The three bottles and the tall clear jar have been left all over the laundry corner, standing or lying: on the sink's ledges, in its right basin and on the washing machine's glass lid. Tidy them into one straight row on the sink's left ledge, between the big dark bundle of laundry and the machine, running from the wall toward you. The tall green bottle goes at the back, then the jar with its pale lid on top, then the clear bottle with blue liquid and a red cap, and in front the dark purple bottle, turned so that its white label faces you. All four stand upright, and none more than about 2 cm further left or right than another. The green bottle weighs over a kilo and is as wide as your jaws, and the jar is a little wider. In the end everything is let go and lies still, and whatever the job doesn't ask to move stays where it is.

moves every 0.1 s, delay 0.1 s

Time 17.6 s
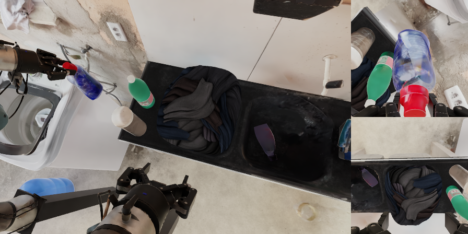C571 R484614256512589544404499529088 L382644351543584533440499580045

L493501496
L497501498
hold
hold
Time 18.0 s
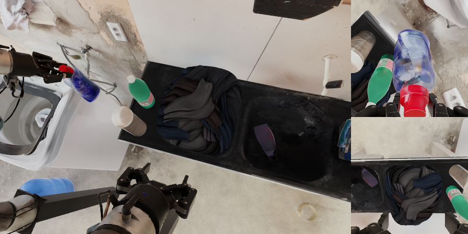C571 R484614256512589544404499529088 L379644349542584533440499580045

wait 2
R501501505500499500500
R503502520501496500500
R505506543502492499500
R503512572503487498500
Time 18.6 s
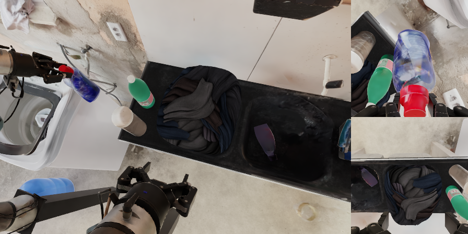C571 R484615258511589545404498527088 L379644349542584533440499580045

R494520602504482498500
R478532629505477498500
R477528607505481499500
R457539620505479499500
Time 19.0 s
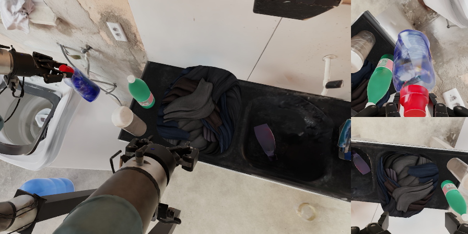C571 R484619279507587548401499515088 L379644349542584533440499580045

R435549627506478500500
R443542602505482500500
R422552608505481500500
R438539577504486500500
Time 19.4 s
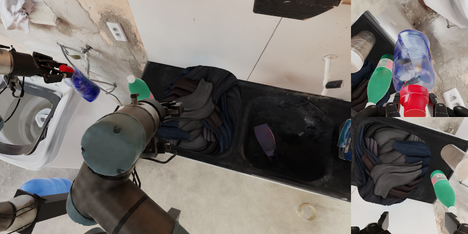C571 R470630310497585553400499496088 L380644349542584533440499580045

R421547580504485501500
R410552577505484501500
R425542560504487501500
R424542553504488501500
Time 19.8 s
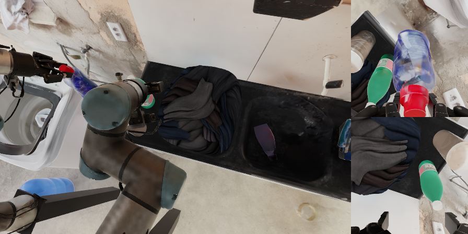C571 R452641329490583555401499483088 L380644349542584533440499580045

R439533539503491501500
R457524526502494501500
R472515516501496500500
R485508508
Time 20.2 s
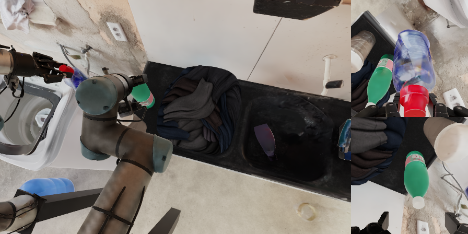C571 R438649337485582556403499476088 L379644349542584533440499580045

R493504504
R497502502
R499501501
hold
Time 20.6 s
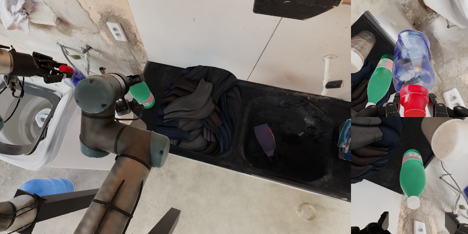C571 R437650338485582556403499475088 L379644349542584533440499580045

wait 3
R498516514
R493550537499500500500
R489568548
R490561542
R492545530
